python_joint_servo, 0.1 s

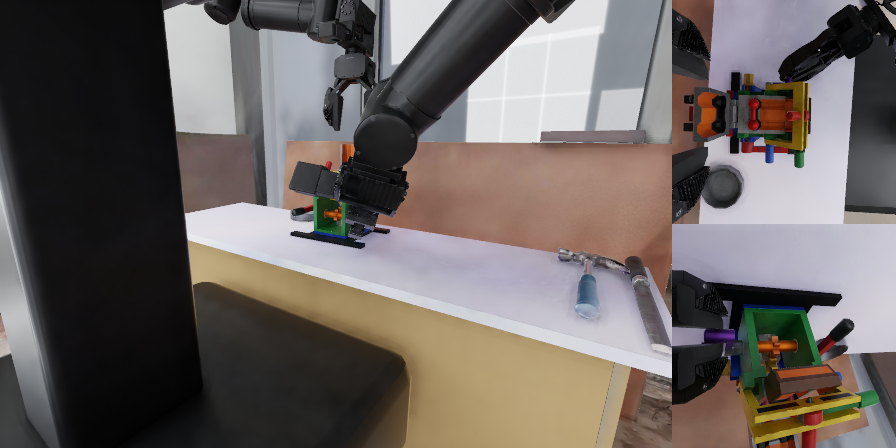R joints -11 -45 89 -92 28 24 -36, 254 -89 56, 73 53 -44, 51 1 86, 15. L joints -71 23 -93 -95 -19 -12 -82, 345 -10 244, -11 -1 -99, -6 100 -1, 68. Camera -368 -459 231, 80 55 -25, 57 -82 0
right.servo_j([-0.191, -0.779, 1.552, -1.602, 0.490, 0.422, -0.629])
right.gripper.move(0.015)
left.servo_j([-1.246, 0.403, -1.628, -1.662, -0.330, -0.213, -1.431])
left.gripper.move(0.068)

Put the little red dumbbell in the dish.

right.servo_j([-0.189, -0.778, 1.555, -1.602, 0.489, 0.424, -0.626])
right.gripper.move(0.012)
left.servo_j([-1.213, 0.428, -1.661, -1.757, -0.408, -0.135, -1.416])
